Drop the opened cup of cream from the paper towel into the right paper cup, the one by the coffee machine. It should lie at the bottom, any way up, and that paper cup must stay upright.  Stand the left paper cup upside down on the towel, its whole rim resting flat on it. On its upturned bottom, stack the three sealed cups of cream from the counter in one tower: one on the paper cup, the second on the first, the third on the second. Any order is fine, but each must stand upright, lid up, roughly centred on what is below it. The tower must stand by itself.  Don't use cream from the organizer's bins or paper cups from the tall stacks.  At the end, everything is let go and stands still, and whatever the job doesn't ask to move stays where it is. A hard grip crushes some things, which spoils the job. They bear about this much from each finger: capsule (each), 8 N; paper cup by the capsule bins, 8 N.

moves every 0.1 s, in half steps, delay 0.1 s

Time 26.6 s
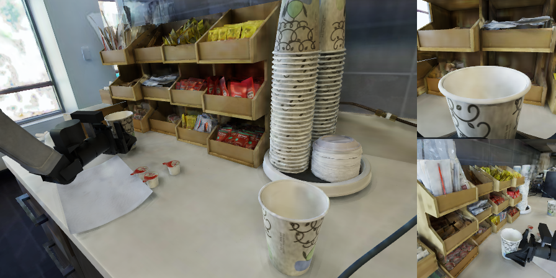C524 R421573433535494594594499465065

R500424500514500495500
R500432498512500495500
R500434498512500495500
R498434498512500495500
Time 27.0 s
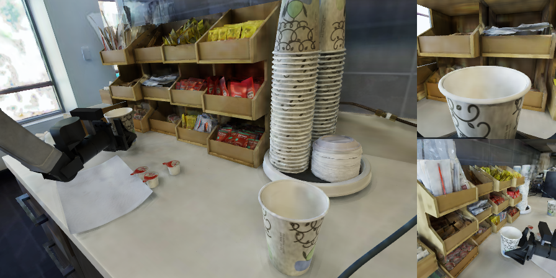C524 R421572433535493594594499465065

R498434498512500495500
R500440498512500495500
R500462498508500498500
R500490500
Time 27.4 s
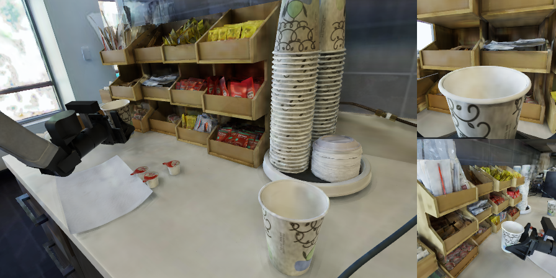C524 R421562433534486593594499465065

R500508500
R500512500
R500512500
R500512500
R500512500
R500512500
R500510500
R500510500
R498510500
R498506496497500510500
R496502492495502520500
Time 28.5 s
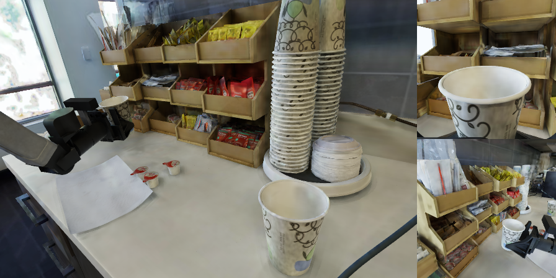C524 R421562433534486593594500465065

R495496484494504536500
R493488476492506546500
R492476468493506554500
R490478464493508556500
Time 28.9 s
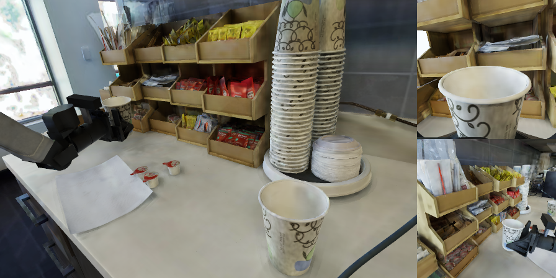C524 R421560431538492592592516464065

R490492462489508561500
R492508460485508563500
R492514458483508563500
R494508456485508563500
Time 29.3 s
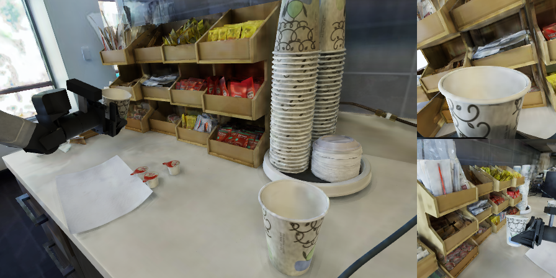C524 R419556427540505592584539461065

R496498454487508563500
R494490456489508563500
R490482456491508561500
R484480457491506561500
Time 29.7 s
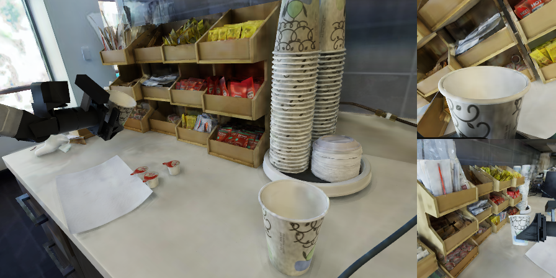C524 R420556422542520588568558455065

R480482457491504563500
R478484457491502563500
R476486455493502562500
R472486453493500564500
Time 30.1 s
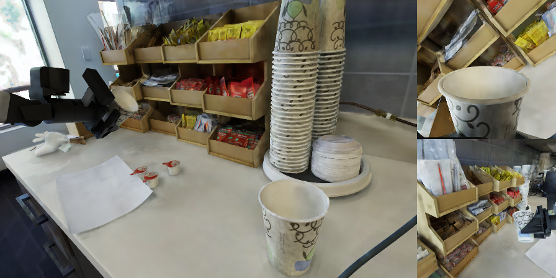C524 R420553416539533586548573450065

R468486452493500564500
R468482454493500564500
R468478454493500562500
R466478454493500562500
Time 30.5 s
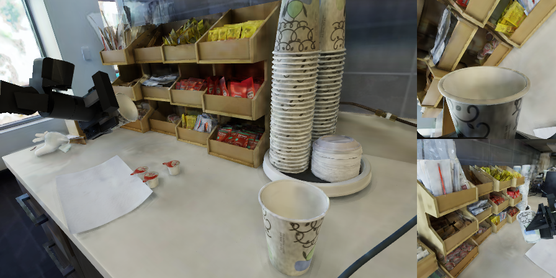C524 R419553411532545584524581447065

R466478452493500564500
R464480452495502564500
R464480452495502564500
R462480452495502564500
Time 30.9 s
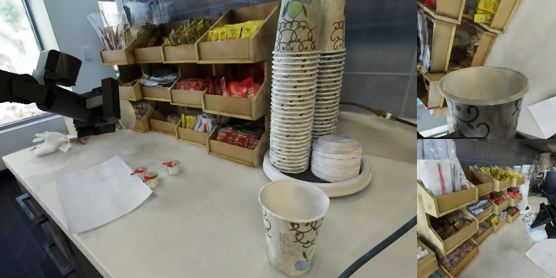C524 R418552405521554581499583445065

R464476454495500564500
R464474456497500564500
R464474458497500564500
R464476458497502564500
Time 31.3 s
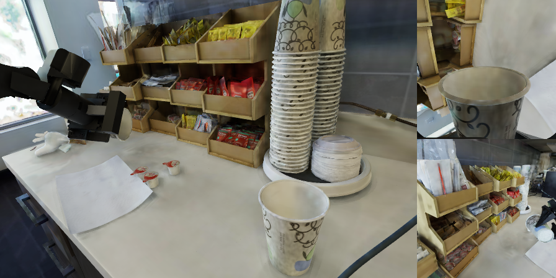C524 R416552400508560580474578444065

R464478460497502564500
R464478462497502564500
R466480464497502564500
R468480466497502564500
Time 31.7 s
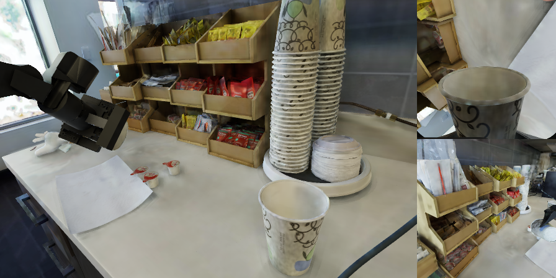C524 R414552395495562578452567444065

R470484469497502564500
R471488471497502566500
R473496475495502566500
R475504477493502568500
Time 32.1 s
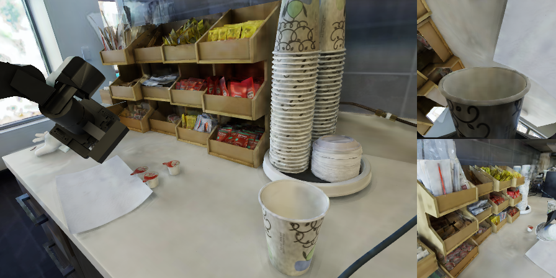C524 R412549392482559579435553446065

R475514479491504571500
R477522481490504573500
R479528481490504575500
R479534481490504575500
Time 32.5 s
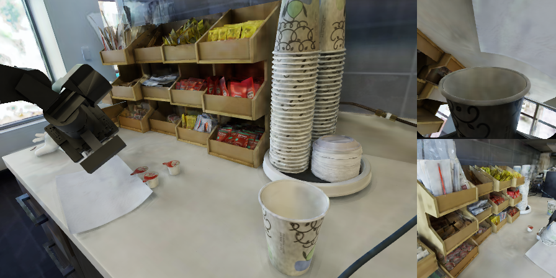C524 R411549390470553579422535448065

R481534485489504571500
R483530487491502567500
R486528491492502550500
R490528491494500536500
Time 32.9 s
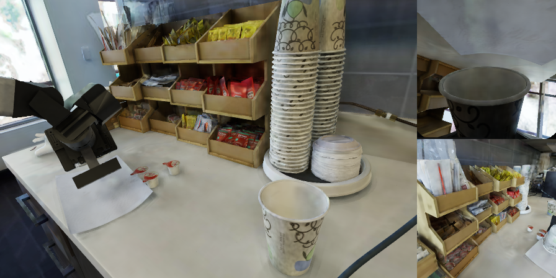C524 R409553389460547579415512449065

R492530492495500526500
R494530494497498518500
R496534494499500516500
R498532496499500514500
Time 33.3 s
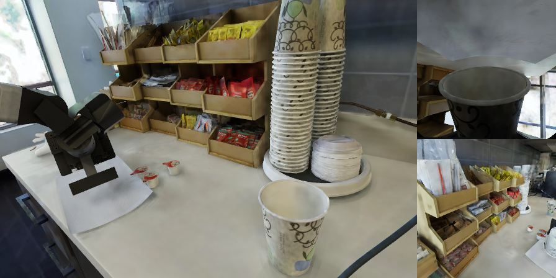C524 R409556389457546578414507449065

R498526496501500512500
R498518496501498512500
R498514496501498512500
R498514496501498512500
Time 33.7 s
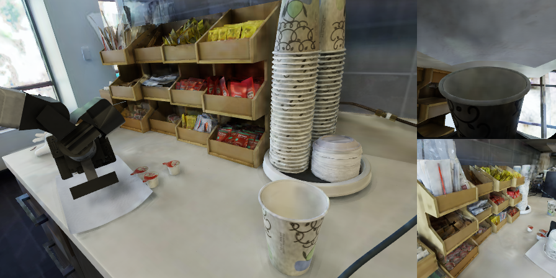C524 R409557389457545578414506449065

R498514496500498510500
R498512496500498510500
R498512494498500510500
R496508496498500506500
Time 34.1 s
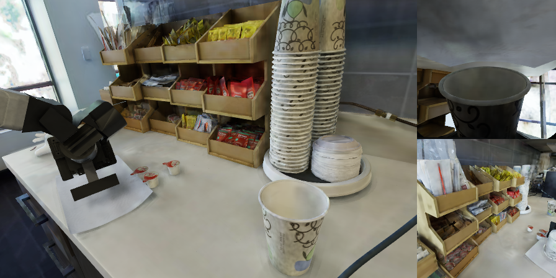C524 R409558388455544578414503449065

R498502498
hold
hold
hold
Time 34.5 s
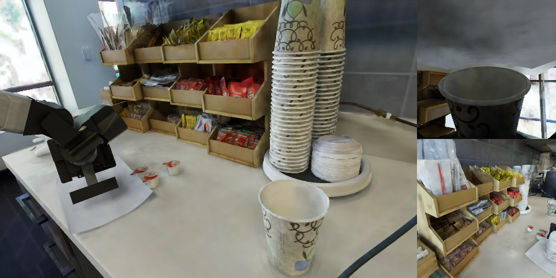C524 R408559388455543578414502449065

R500512500
R500526500
R509534484494500496500
R520538467490500495500
R528530457488500491500
R524524453483498489500
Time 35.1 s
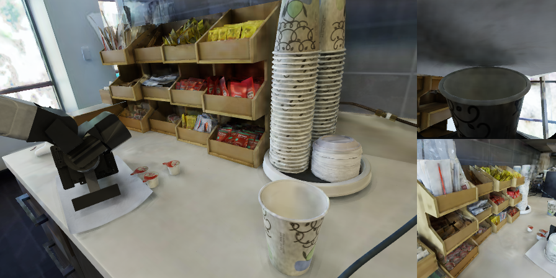C524 R411563385456544578413501450066

R512518467483498489500
R505516482486496491500
R500514490488496491500
R500512494488498493500
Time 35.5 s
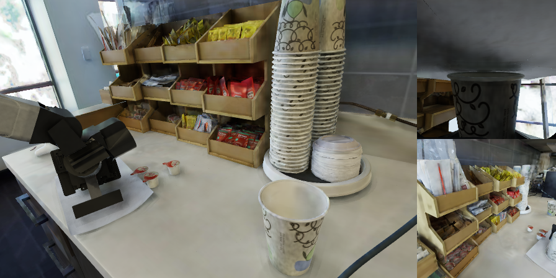C524 R413564381456546577414501449066

R502512494490498493508
R502512494490500493508
R502512496492500494506
R502504498496500496500
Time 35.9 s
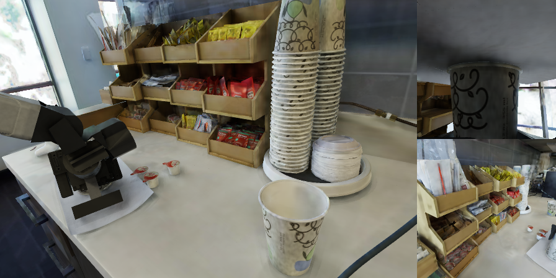C524 R412566380456551574414500449074

hold
R502496502
R504454494509502488500
R503414482519506477500
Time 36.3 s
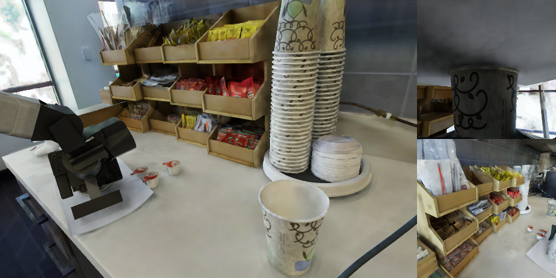C524 R413566380457552574414501449074

R528392451519518475500
R548378424519530475500
R537390436518522469500
R510406465516508463500
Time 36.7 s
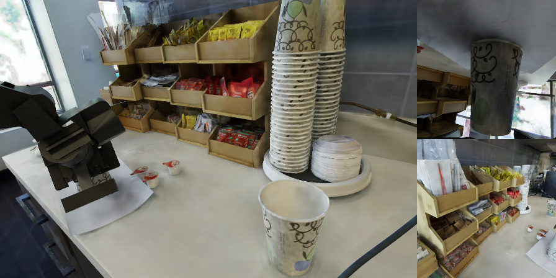C524 R421551371474550582409516462074

R486426493514492455500
R478440501512486451500
R480454501509484445500
R484464501507484444500
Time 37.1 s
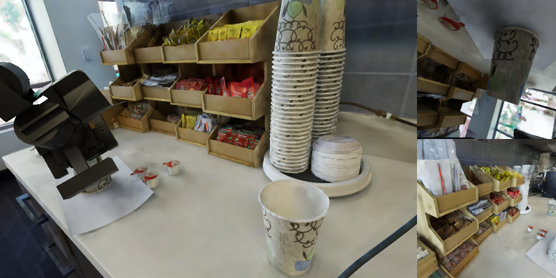C524 R422544370482551584415535460074

R488472501507484440500
R490474500507482438500
R496478502507482436500
R500478504507480434500
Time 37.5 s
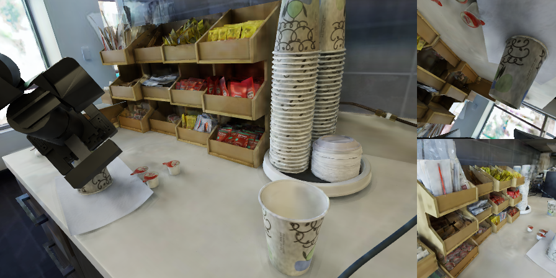C524 R421544370487556582429552453074

R504480506505480432500
R506480506505480430500
R510484505505478430500
R512486505503478430500
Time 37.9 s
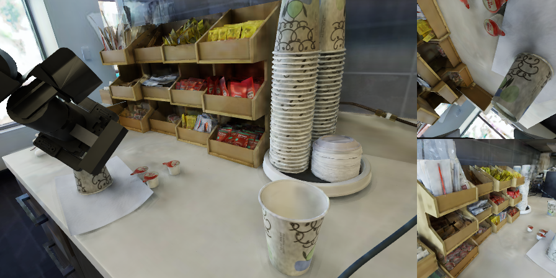C524 R423546370494560580449567446074

R516486505501478432473
R518488507501478432473
R520492507499476432486
R524496507497476434507
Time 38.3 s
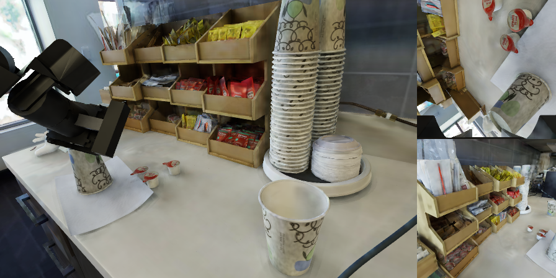C524 R426548370503564577474575439048

R528496507497476434500
R532498508495476436500
R534506508493476436500
R536510508491476438500
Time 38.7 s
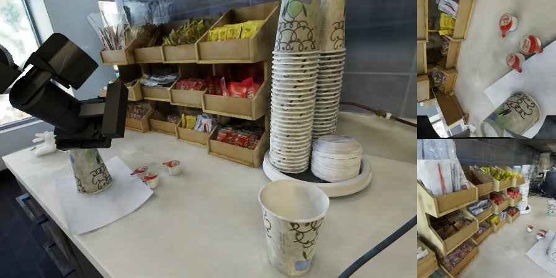C524 R429550369511567574501574433046

R539516510489476440500
R542518508487476441500
R544522508485476443500
R546524508485476445500
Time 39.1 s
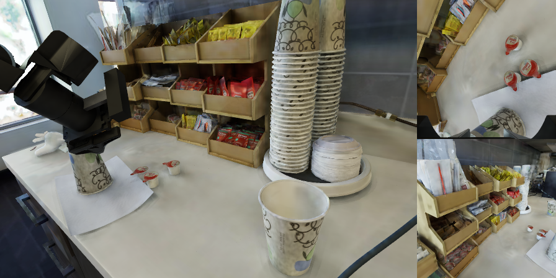C524 R434553369520569570527564428046

R546526508483476445500
R546526508481474447500
R542528506479476449500
R538526506482478455500
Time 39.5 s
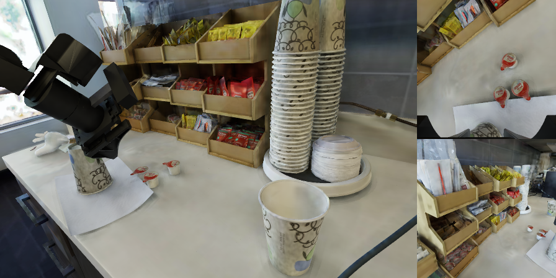C524 R440557368528571565548548427046

R534522506484480461500
R524516507491486472500
R518516507493488478500
R514516507493488482500
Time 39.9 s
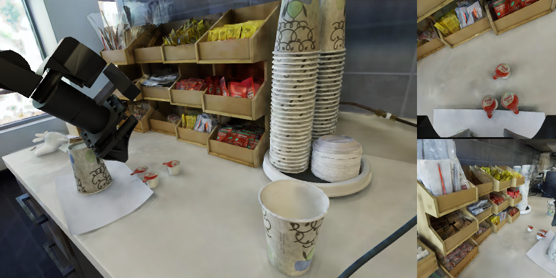C524 R444559368534571561560534427046

R512518509493488482500
R512522509493488482500
R513522511493488482500
R510520509493490484500
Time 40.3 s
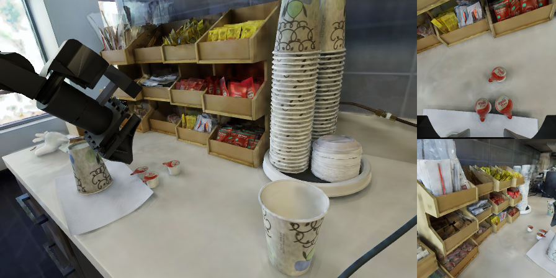C524 R446560367537571560565526429046

R504520510496492490500
R498518510498494494500
R497514510502496496500
R497512512
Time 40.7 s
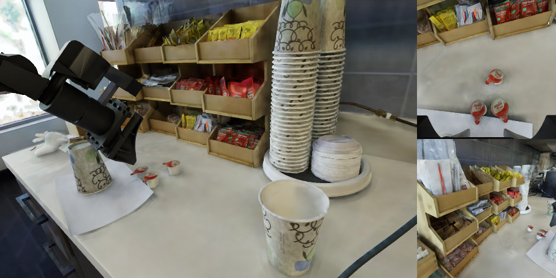C524 R447561367538572558567521429046

R495512512
R495508510
R498502508
R500498504
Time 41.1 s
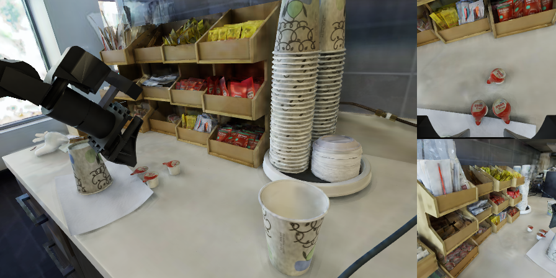C524 R447563369538571559568521430046

R500496502
hold
hold
hold
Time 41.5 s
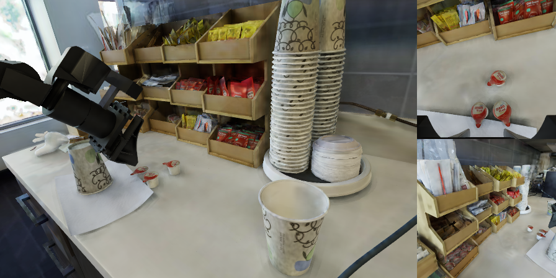C524 R447563369539570559568521430046

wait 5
R508494498494496492500
R518490495487490483500
R530494493479484473500
R538498492472482467500
R536498494477486473500
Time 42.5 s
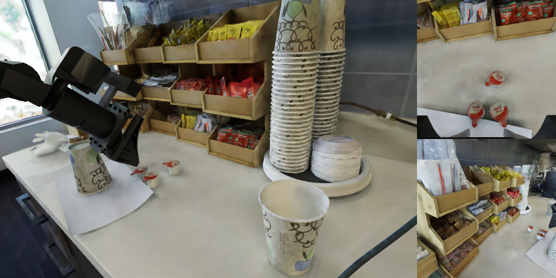C524 R449563368541571557574511434046

R528506497481490483500
R522512497486494493500
R518512499490498497500
R514514499490498498500
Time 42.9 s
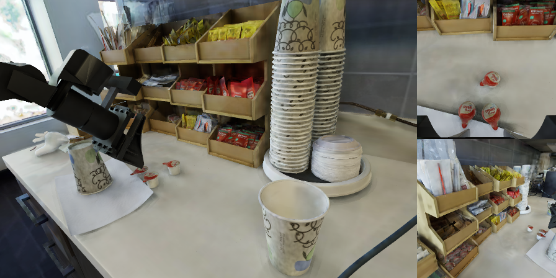C524 R450566367542573554577503437046

R512512499492500498500
R510514500492500500500
R508516500492500500500
R508514500492500500500
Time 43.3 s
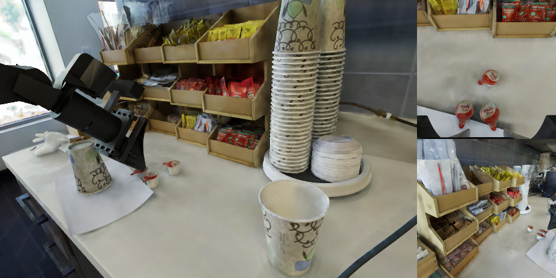C524 R451567367542574553577502437046

R508510500494500500500
R506508500
R506506500
R506506500
R506508500
R506506500
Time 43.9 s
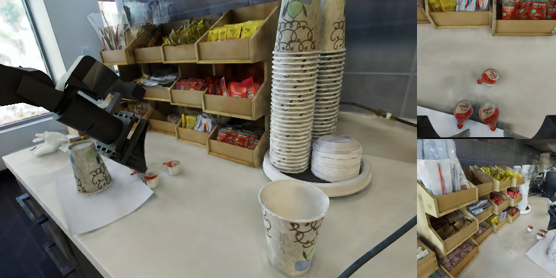C524 R451569367542575552577501437046

R504500502
R502492502
R502490502
R500494500
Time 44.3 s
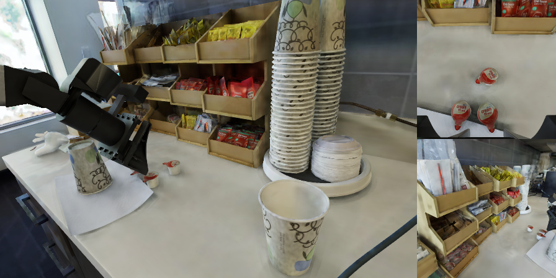C524 R452568367542575551577500437046

hold
hold
hold
hold
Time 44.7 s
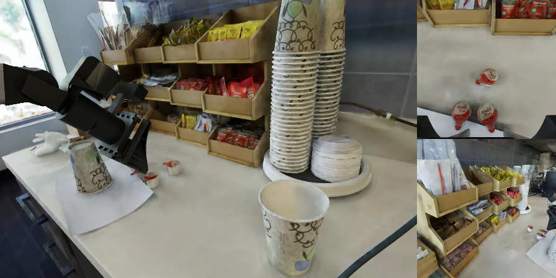C524 R452568367542575551577500437046

hold
R500520500496500502500
R502538500492500506500
R502552500490500508500
R500558500488500509500
R500544500492500506500
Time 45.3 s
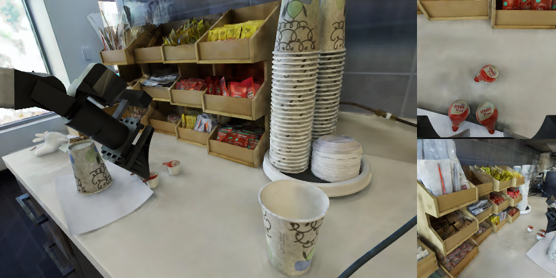C524 R452574367539579548577500437046

R498532500494500504500
R498520498
R498516498
R498514498
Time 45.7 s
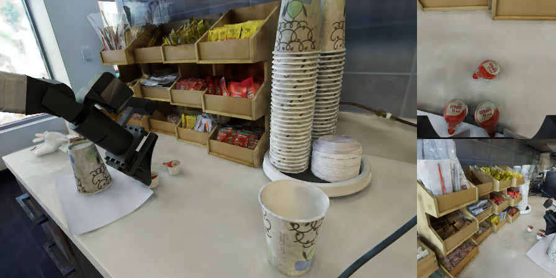C524 R452576367538580546577500436046

R498514498
R506514510502498498500
R515514519506500496500
R523512529510500492500
R528506535513500489500
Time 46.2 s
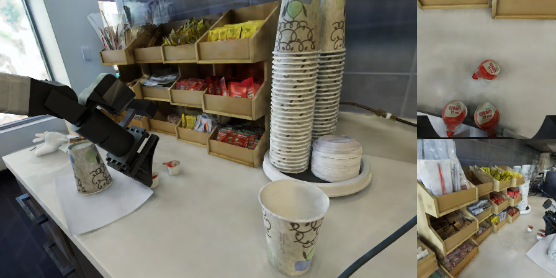C524 R453578368538580546577500437046

R526500533513500489500
R521500527512500491500
R515500519510500494500
R511500515508500496500
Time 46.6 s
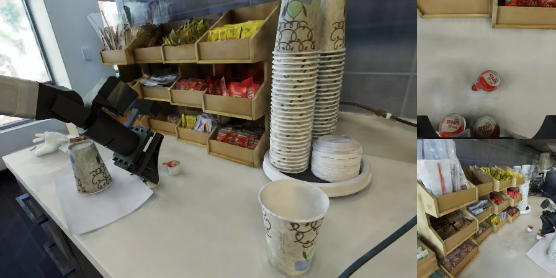C524 R456578371541577549578499437046

R507500512506500498500
R504502510506500498500
R504502510
R504502510
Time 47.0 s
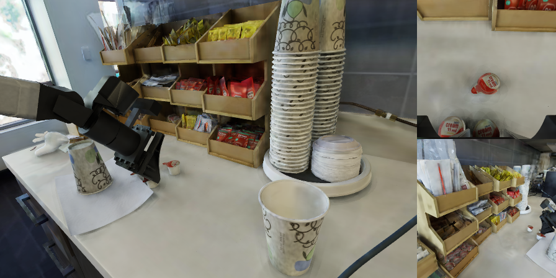C524 R456578372542576550578499437046

R502504508504500500485
R498506504502500502485
R496508500502500502494
R494508498
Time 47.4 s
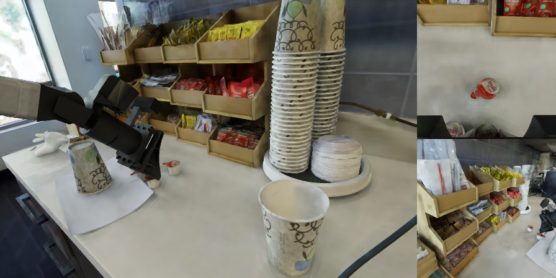C524 R458577373543574551578498437033

R494508498
R490508495498500506500
R490490495500500502500
R490472495504500500500
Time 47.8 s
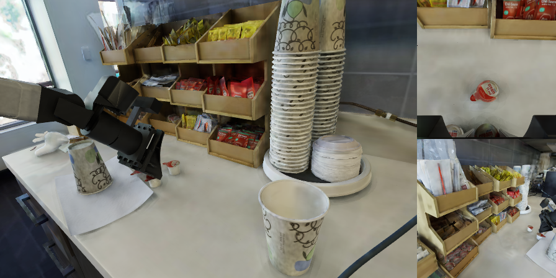C524 R458577373544573552577498437033

R490430495510500492500
R490386495517500483500
R482346501523500477500
R477318511529500473500
R481352513523500477500
R461366518517500483500
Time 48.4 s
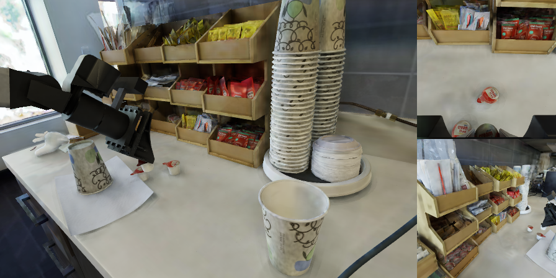C524 R454561374549564559578498437033

R441372519513502489500
R413368516512502495500
R399356513514504495500
R406368499512508495500
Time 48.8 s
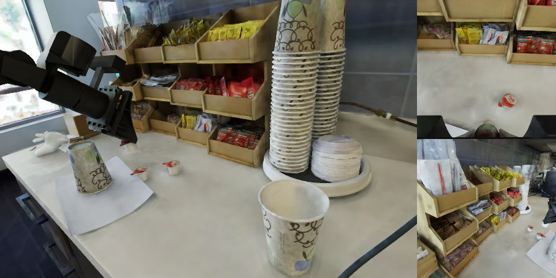C524 R442551381546563563581500441033

R415388484508512498500
R425412476504512500500
R424430470500512504500
R424438468498512504500
